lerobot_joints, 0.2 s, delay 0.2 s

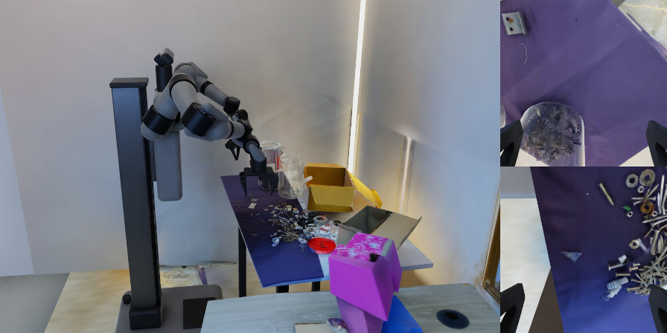R joints -54 73 -74 -140 -6 59 -57, 307 -183 145, 0 -1 -100, 100 -2 0, 89. L joints -43 83 -62 -142 -29 5 -70, 301 181 149, -1 -1 -100, -70 71 0, 89. Camera 72 -1744 826, 12 93 -34, 99 -13 0
{"right_j1.pos": -54.0, "right_j2.pos": 72.7, "right_j3.pos": -74.2, "right_j4.pos": -140.5, "right_j5.pos": -5.6, "right_j6.pos": 59.0, "right_j7.pos": -57.2, "right_grip.pos": 99, "left_j1.pos": -43.2, "left_j2.pos": 83.3, "left_j3.pos": -62.0, "left_j4.pos": -141.5, "left_j5.pos": -29.2, "left_j6.pos": 4.8, "left_j7.pos": -70.3, "left_grip.pos": 99}

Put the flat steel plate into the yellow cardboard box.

{"right_j1.pos": -50.2, "right_j2.pos": 64.0, "right_j3.pos": -72.0, "right_j4.pos": -140.2, "right_j5.pos": -3.0, "right_j6.pos": 69.1, "right_j7.pos": -53.1, "right_grip.pos": 50, "left_j1.pos": -45.6, "left_j2.pos": 95.9, "left_j3.pos": -62.4, "left_j4.pos": -145.4, "left_j5.pos": -30.8, "left_j6.pos": -11.1, "left_j7.pos": -59.5, "left_grip.pos": 99}
